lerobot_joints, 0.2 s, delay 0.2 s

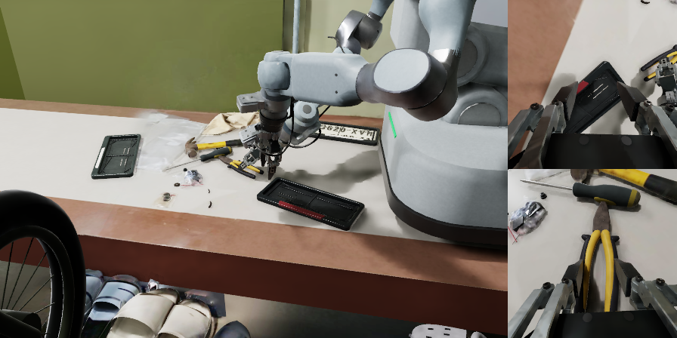R joints -41 84 -42 58 77 17 61, 466 -57 15, 60 -26 -76, -45 -89 -5, 43. L joints 44 -48 20 -98 -125 22 -66, 371 147 129, 10 -18 -98, 41 -89 21, 54. Camera 261 1202 754, 12 -85 -51, -99 -13 0
{"right_j1.pos": -41.3, "right_j2.pos": 84.1, "right_j3.pos": -41.7, "right_j4.pos": 58.0, "right_j5.pos": 76.9, "right_j6.pos": 17.1, "right_j7.pos": 61.3, "right_grip.pos": 42, "left_j1.pos": 44.2, "left_j2.pos": -48.3, "left_j3.pos": 19.6, "left_j4.pos": -97.9, "left_j5.pos": -125.0, "left_j6.pos": 22.3, "left_j7.pos": -65.8, "left_grip.pos": 54}

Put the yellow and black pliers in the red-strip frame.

{"right_j1.pos": -41.1, "right_j2.pos": 79.9, "right_j3.pos": -42.7, "right_j4.pos": 68.1, "right_j5.pos": 75.5, "right_j6.pos": 14.0, "right_j7.pos": 66.7, "right_grip.pos": 0, "left_j1.pos": 43.3, "left_j2.pos": -50.9, "left_j3.pos": 20.4, "left_j4.pos": -97.0, "left_j5.pos": -124.4, "left_j6.pos": 21.4, "left_j7.pos": -67.1, "left_grip.pos": 54}
